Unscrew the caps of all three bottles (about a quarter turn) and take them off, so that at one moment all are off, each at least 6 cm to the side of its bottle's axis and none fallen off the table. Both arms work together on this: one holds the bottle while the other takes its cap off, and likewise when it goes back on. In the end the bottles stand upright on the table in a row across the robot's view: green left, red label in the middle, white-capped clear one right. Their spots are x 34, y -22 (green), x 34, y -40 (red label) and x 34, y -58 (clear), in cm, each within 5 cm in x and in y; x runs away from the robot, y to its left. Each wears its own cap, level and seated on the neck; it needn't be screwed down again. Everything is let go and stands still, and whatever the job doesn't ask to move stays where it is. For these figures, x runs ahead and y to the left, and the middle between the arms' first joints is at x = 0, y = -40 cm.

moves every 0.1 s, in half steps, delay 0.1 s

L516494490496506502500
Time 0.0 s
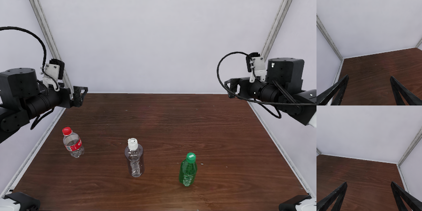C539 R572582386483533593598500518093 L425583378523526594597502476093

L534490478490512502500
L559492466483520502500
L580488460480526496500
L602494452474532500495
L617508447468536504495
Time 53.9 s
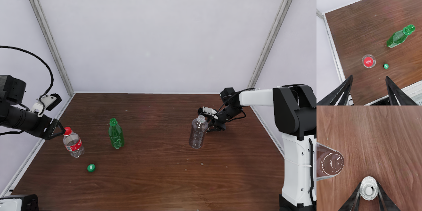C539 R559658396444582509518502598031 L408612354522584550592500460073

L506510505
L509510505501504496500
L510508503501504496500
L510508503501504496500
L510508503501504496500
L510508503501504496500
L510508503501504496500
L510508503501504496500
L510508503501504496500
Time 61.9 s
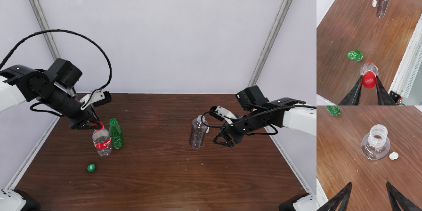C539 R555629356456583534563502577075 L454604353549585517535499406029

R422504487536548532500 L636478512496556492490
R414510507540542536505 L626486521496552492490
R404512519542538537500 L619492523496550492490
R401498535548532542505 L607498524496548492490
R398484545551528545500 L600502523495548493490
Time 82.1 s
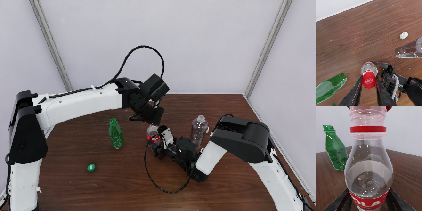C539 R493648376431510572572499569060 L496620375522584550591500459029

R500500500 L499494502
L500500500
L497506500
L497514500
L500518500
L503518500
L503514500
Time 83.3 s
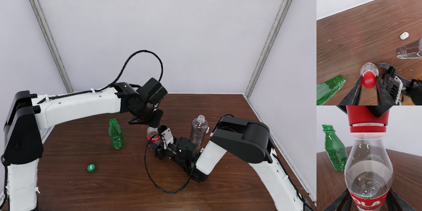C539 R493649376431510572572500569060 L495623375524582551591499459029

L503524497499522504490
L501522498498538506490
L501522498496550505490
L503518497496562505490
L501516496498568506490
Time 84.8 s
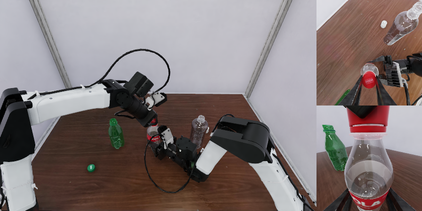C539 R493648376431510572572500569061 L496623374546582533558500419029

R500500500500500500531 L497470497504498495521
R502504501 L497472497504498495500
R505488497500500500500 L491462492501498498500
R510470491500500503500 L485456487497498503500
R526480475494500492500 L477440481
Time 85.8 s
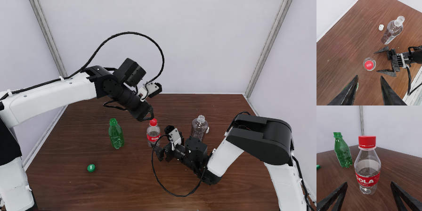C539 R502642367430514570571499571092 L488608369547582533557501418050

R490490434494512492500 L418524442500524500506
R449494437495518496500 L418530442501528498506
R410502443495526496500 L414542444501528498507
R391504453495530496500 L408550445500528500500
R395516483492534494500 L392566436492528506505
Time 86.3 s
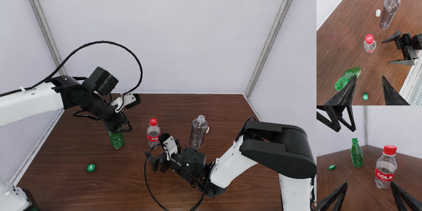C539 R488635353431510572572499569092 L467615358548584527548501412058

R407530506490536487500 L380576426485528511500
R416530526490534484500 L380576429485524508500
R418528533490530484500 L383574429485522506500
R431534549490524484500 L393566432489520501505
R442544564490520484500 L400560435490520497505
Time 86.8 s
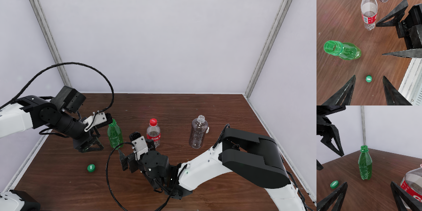C539 R467632356442510581581502558092 L441628348546587521542500409062

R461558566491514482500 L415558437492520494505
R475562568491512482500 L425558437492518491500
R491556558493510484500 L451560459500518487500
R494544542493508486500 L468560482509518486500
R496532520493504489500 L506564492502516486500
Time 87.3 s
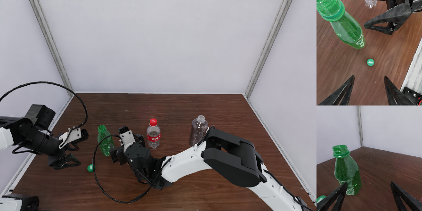C539 R461638366447514584585499553092 L423640340548585521541500409066

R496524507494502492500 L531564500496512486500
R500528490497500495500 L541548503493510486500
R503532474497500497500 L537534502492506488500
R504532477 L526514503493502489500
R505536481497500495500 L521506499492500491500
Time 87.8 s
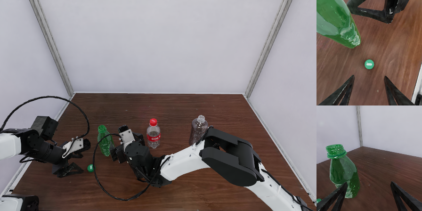C539 R460638366447513584584500554092 L426648342551584521536501407066

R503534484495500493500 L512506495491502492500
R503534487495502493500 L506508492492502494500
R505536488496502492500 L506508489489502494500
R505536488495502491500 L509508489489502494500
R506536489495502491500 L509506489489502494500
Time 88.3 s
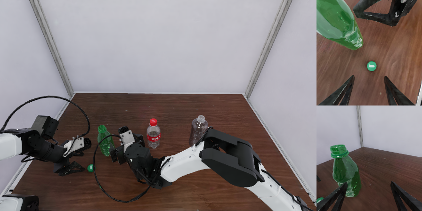C539 R460638366446512584584501554092 L426648343551583522536503407066

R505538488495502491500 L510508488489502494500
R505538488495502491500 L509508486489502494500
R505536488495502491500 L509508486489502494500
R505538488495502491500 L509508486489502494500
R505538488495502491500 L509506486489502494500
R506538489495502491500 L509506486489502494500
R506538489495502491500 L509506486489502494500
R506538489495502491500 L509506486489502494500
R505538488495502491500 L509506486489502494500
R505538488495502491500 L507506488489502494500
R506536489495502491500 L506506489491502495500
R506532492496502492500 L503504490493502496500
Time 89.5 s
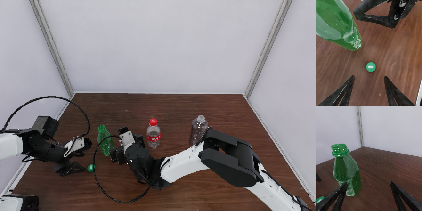C539 R460639365446512583584500554092 L427649342553583520535500406066

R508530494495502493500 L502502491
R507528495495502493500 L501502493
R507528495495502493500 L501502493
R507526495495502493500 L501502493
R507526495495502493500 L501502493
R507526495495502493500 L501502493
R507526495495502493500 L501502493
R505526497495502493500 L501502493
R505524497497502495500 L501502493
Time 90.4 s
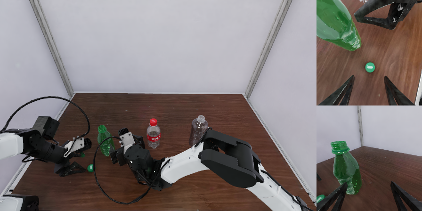C539 R460640365446513583584500554092 L427649342553582520535500406066

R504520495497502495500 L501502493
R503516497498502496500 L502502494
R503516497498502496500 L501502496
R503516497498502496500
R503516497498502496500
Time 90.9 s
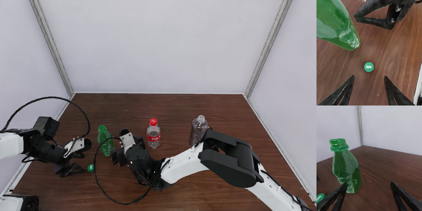C539 R461641364446514583584500554092 L427649341554582518535498406066

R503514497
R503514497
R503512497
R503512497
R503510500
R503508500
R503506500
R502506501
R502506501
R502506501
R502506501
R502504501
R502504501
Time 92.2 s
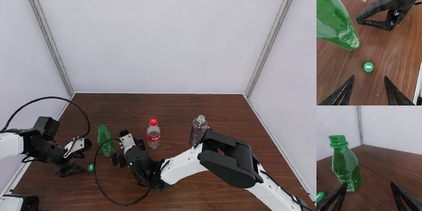C539 R461642364447515583584499554092 L427649341554582518535498406066

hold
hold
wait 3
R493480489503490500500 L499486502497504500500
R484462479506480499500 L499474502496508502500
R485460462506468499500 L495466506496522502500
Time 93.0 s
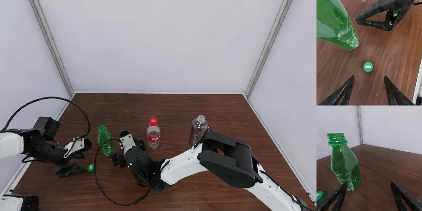C539 R461644364447517583584498554092 L427649340554583515534496406066

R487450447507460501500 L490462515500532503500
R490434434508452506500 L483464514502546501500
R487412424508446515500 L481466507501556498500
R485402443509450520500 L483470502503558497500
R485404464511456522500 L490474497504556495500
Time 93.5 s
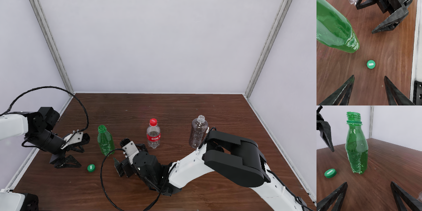C539 R463648354431523568569495572092 L424643345555583503512495401066

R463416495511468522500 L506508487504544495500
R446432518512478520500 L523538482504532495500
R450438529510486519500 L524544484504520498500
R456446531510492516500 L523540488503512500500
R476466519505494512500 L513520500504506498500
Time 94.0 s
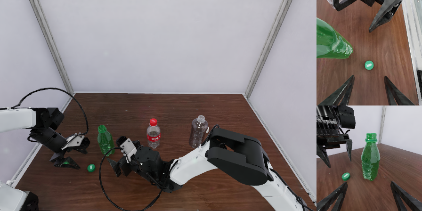C539 R456642353421516559560498580092 L426648343556582492493495400066

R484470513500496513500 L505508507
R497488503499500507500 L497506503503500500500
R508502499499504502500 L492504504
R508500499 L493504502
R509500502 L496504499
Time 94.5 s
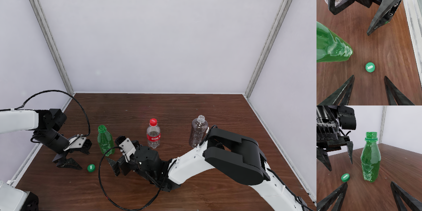C539 R456644354422518559560499580092 L427649344556582493491498400066

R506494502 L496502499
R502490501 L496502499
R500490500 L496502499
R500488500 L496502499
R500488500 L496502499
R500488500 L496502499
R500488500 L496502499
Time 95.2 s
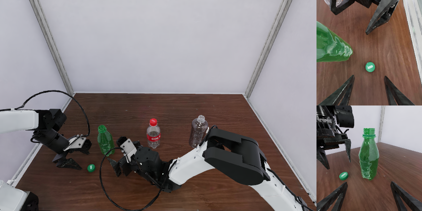C539 R457644354422518560561499579092 L426649344557582494491498400067

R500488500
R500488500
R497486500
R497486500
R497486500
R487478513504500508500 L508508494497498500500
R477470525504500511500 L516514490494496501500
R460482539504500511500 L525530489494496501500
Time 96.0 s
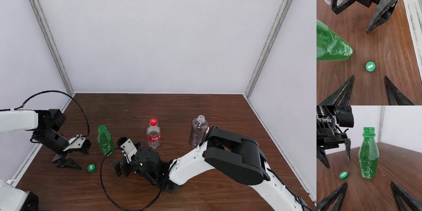C539 R457645354422518560561499579092 L426650344557582493492498400067

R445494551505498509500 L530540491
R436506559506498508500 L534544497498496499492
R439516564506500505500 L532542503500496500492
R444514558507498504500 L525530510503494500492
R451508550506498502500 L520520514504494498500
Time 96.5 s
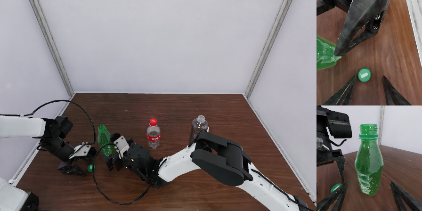C539 R446647362422512562562501578092 L430658340556582490491494401059

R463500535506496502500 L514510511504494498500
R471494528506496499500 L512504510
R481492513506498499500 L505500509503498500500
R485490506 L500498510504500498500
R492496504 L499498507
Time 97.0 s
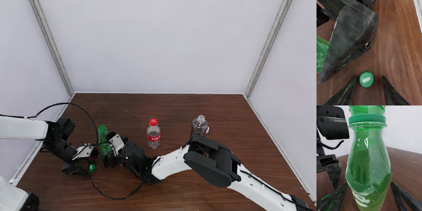C539 R442649365422510561562502579092 L431659341556582493492496400057

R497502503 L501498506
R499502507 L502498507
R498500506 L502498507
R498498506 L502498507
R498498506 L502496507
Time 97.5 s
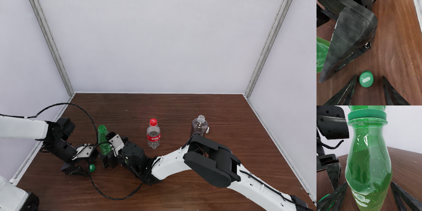C539 R442649365422510561562502579092 L431659341556582493492496400057

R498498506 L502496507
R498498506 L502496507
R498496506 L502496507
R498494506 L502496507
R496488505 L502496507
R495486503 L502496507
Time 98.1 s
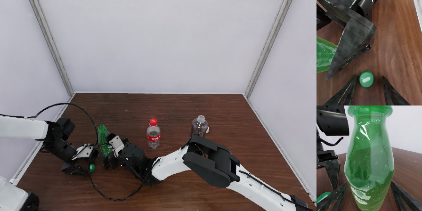C539 R442651365422511561562499579092 L431659342556582493492497400057

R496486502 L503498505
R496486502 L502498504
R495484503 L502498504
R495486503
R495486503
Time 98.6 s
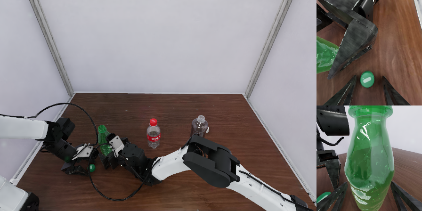C539 R442651365422511561562499579092 L431659342557582493492497400057

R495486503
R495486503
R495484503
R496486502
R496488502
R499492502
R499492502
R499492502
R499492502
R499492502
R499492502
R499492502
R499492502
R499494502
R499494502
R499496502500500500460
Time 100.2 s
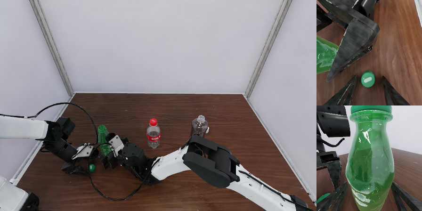C539 R442650365421510561561499579092 L431659342557582494492498400057

R499500502500500500460
R499500502500500500460 L500500500500500500460
R500502500500500500460 L500500500500500500460
R500502500500500500460 L500500500500500500460
R500502500500500500460 L498500499500500500472
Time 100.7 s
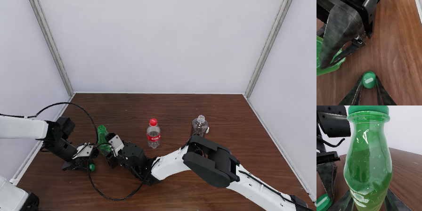C539 R442649365421510561561499579050 L431659343557582494492499400029

R500484500498500496460 L498500499499500502472
R500468500496500492460 L500500497499500502472
R502442501496502492460 L499474502
R503418503497502495460 L499448507502500501490
R526404535500516503490 L496432505501494508490
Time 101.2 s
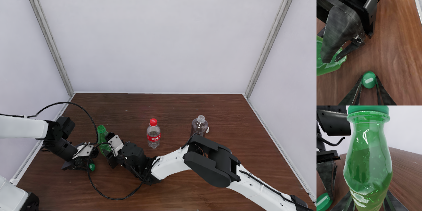C539 R442649365422513561561498579046 L431657344557582494492499400029

R547394568506530515490 L494430492497488516490
R569412586506542515490 L497430495495470522490
R586436597504550511490 L500434503491454526490
R578486578501546506490 L507434526491438526490
R563524552497538500490 L508432543493426528490
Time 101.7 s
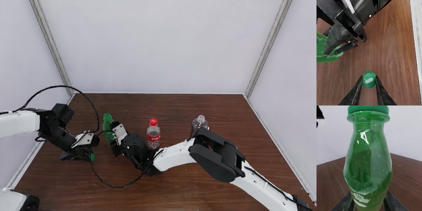C539 R450642378434509575575498566046 L435641347552585503505501400029

R531536510499522502490 L509440555489418529490
R510550482497510500490 L508450556486412530490
R502560476496504499490 L505442554487406525490
R500560474 L501438545488404521490
R499538479 L498426537496402515490
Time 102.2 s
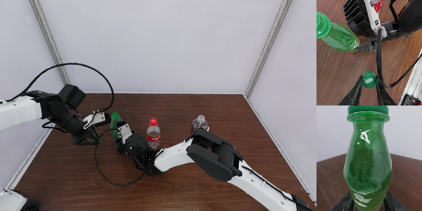C539 R453647380440509580580497560046 L442628356538591518545498411029

R502520486 L497418532500402510490
R503510490 L500420531505402507490
R503510490 L502422535507402504490
R503510490 L506432546513402503490
R503512490 L508438556516402503490
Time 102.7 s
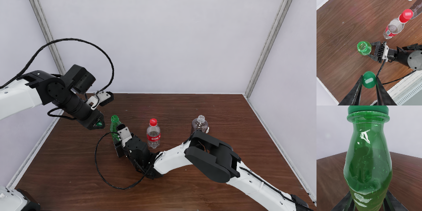C539 R453648380440508580580498560046 L448610361527590534581498442029

R503512490 L508448566522400502490
R502514488 L508454572524400502490
R502514488 L502472569526404503490
R502514488 L497486563527410505490
R502514488 L491518552527426505490
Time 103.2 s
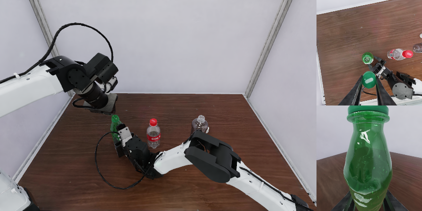C539 R453648380441508580580498560046 L456604371507588548599499486029

R502514488 L489542545527440505490
R502514488 L485538537526458503490
R502512491 L483532533523472504490
R504510498 L486516530516484503490
R504504501 L485506527510492503490
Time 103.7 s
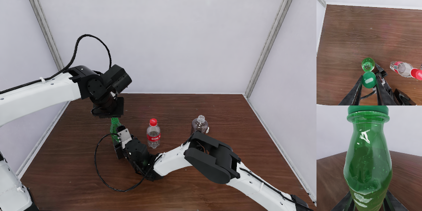C539 R453649378440509580580499560046 L456612373497586552600500507029

R505502504 L485500524510494503490
R503502503 L486500520509496505490
R502502504 L486500520509496505490
R502500504 L485502518509496508490
R502502504 L485502518509496508490
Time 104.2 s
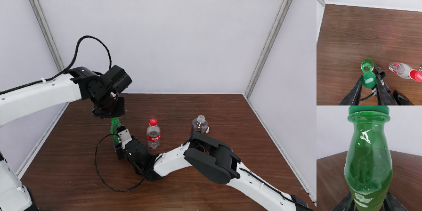C539 R453650378441509580580499560044 L457612374498585552600498507029

R502500504 L483502517509496508490
R502500504 L483502517509496508490
R502500504 L483502517509496508490
R502500504 L483502517509496508490
R502500504 L483502517509496508490
R502500504 L483500514509496508490
L484498513509496508490
L484498513508496509490
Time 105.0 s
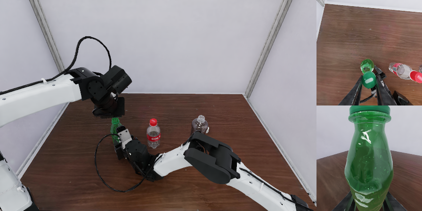C539 R453650378441509580580499560043 L457613375498585552600498507029

L484496513508496509490
L484496513509496508490
L484496513508496509490
L484496513508496509490
L484496513508496509490
L484496513508496509490
L484496513508496509490
L484496513508496506490
L487498510506496505490
L491500508505498504490
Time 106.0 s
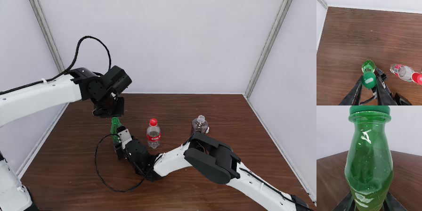C539 R453650378441509580580499560043 L455612376496584554600500508029

L495502503
L496502502
L496502502
hold
hold
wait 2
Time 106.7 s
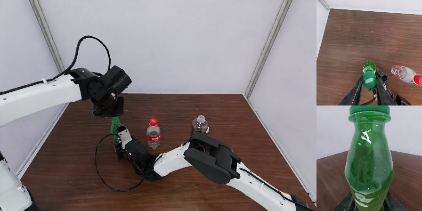C539 R453650378441509580580499560043 L455613376495583555600501508029

hold
hold
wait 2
L498496499501502498490
R500500503 L497492500504504495490
R500500503 L496502502504508495490
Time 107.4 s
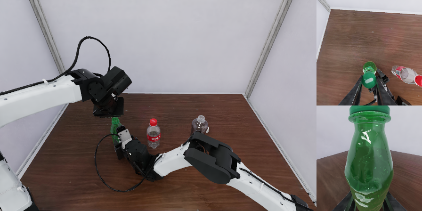C539 R453650378441509580580499560043 L455614376494583555600502508029

L497508503504512495490
L503506503504512493490
L510502500504512493490
L516494500502510491490
L515488497500508490490
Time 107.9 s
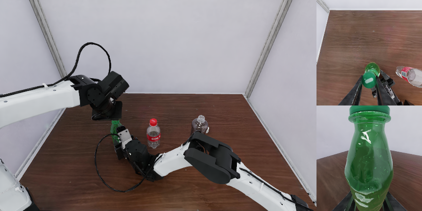C539 R453650378441509580580499560043 L453618377494582556600504504029

L515492497499506492490
L514502499495504493490
L513502497495504493490
L513502497495504493490
L513502497495504493490
L514502496497504495490
L514500496497504495490
L514502496497504495490
L514502496497502495490
L514502496497502495490
L514502496497502495490
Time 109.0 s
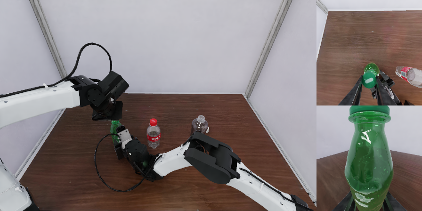C539 R453650378441509580580499560043 L453617377495582557600503503029

L512502495497504495490
L512502495497502495490
L511502496497502495490
L511500496497502495490
L511502496497502495490
L511502496497502495490
L511502496497502495490
L511502496497502495490
L511500496497502495490
L511500496497502495490
L510500498
L507498498
L506498499
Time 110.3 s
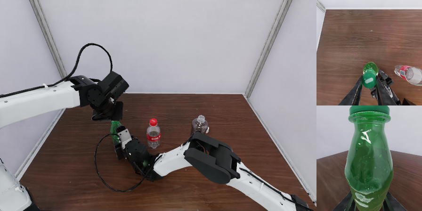C539 R453650378441509580580499560043 L454618377497583556600502502029

L506498499
L506498499
L506498499
L506498499
L504498501
L504498501
L504498501
L503498503
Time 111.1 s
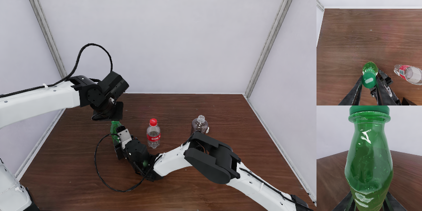C539 R453650378441509580580499560043 L454618377498583555600501502028

L503498503
L503500503
L503506503
L502512501
L502520501
L500526500
L500530497
L501528498
L502526501
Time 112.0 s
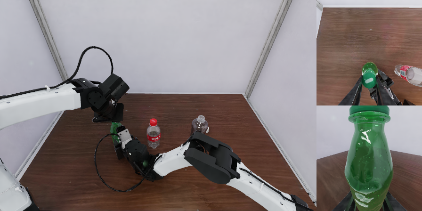C539 R453650378441509580580499560043 L454621377498583555600501502028

L500526500
L500522500500502500490
L501524498500506500490
L500522497499516502490
L498522496497524503490
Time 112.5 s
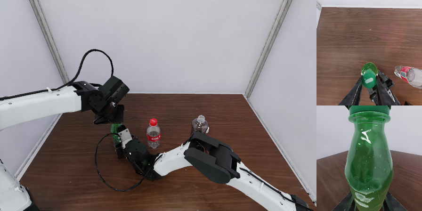C539 R453650378441510580581500559043 L455622377500582557600500501028

L498522496496542505490
L498520496495554503490
L499518494495566503490
L501514496495572506490
L502512494496568507490
